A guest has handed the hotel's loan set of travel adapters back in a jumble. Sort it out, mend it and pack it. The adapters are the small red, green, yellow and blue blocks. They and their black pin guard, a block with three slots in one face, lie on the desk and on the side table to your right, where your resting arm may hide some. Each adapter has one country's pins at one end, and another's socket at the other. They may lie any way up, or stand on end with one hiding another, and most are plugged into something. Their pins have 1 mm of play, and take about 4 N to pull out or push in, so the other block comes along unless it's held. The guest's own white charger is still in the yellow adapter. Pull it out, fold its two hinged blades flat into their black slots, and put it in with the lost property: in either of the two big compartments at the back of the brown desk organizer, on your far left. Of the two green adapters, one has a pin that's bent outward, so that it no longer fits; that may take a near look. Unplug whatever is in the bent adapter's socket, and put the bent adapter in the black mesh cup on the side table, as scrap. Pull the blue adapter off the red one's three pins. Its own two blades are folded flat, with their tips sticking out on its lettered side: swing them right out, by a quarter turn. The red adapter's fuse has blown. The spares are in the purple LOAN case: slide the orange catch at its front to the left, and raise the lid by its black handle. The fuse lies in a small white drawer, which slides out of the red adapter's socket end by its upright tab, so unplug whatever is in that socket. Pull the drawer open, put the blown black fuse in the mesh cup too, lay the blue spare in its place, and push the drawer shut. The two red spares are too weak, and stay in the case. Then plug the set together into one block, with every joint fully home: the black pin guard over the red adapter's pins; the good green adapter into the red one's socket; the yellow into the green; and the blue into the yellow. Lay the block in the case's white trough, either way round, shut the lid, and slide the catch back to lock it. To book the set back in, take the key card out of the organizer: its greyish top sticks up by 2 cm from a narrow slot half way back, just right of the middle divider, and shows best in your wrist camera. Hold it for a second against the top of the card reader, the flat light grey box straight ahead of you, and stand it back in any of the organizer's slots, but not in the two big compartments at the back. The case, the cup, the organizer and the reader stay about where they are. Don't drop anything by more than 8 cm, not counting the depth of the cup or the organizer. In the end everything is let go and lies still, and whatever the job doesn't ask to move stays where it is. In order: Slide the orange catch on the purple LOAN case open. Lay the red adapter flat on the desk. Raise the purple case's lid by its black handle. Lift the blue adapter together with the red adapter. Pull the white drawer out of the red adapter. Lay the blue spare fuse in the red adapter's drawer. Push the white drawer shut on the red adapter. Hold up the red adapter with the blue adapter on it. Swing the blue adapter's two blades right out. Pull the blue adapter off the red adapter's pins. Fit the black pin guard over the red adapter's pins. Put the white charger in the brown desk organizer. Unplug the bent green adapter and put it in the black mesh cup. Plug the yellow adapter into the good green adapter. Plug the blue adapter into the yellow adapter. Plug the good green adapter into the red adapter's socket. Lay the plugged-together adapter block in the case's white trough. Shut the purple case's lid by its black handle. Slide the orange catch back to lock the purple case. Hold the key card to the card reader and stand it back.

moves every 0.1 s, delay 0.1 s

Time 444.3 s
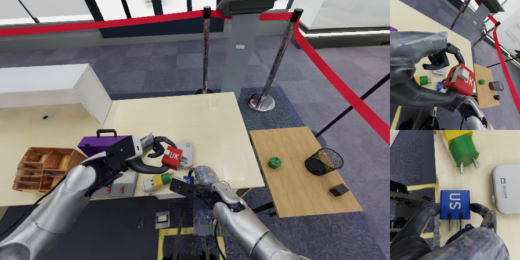C555 R491652292451587501502500600044e554598223 L480594293591532473472499404047e404589227

R500503500e503498507
R502503500500499499528
R502502500499500499528
R501502500500500499517
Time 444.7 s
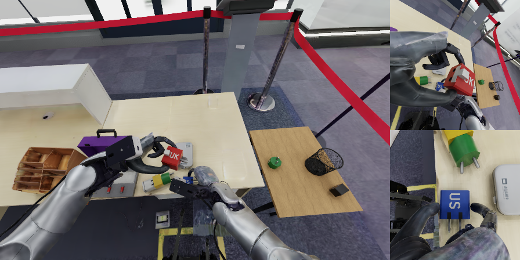C555 R491653292451587500502501600062e555597224 L480594293591532473472499404047e404589227

hold
R501502499
hold
hold
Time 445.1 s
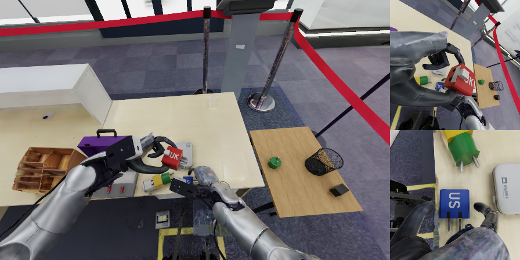C555 R491653292451587500502500600064e556598224 L480594293591532473472499404047e405590226

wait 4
R508487499 L501497497496501497490
R515474499 L503494495491502493490
R517476500 L502495496491501493490
R525486498499503501500 L503496496491501493490
R533491497499506501500 L503495496490502492490
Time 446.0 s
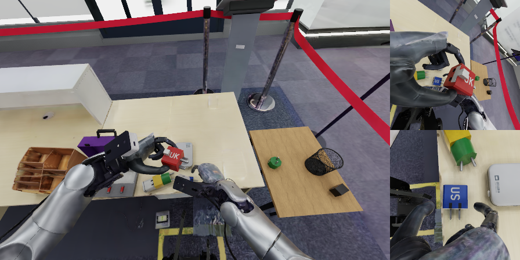C555 R496644292451587500502501600064e563600220 L481591292592521468469492405047e406590226

R532495496500506500500 L503496496491502493490
R532498496501507501500 L502496496491502493490
R535500495500508501500 L502495496491502493490
R538502494500508501500 L503496496491501493490
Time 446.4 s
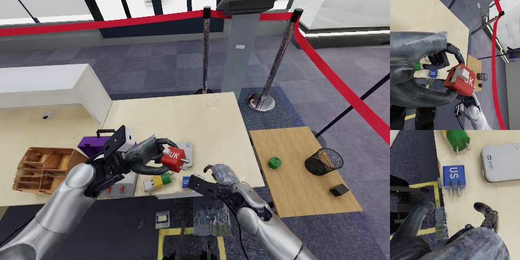C555 R511642291450586506512500599064e572602213 L482589290593505463464482408047e408591225

R524501496500505501500 L502498497494501496490
R524501497500506500500 L502498497494501496490
R531499497501507501500 L502495497492501493490
R538501495500508501500 L503495496491502492490
